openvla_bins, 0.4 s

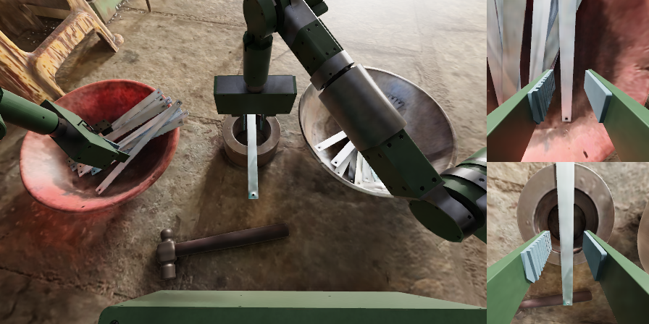R 23 -96 544, 1 32 95, 100 0 -1, 40. L -313 -24 537, 16 25 95, 77 58 -28, 36. Camera 579, 0 -43 -90

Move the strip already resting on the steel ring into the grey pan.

127 129 129 127 129 128 117 127 129 129 128 129 130 107
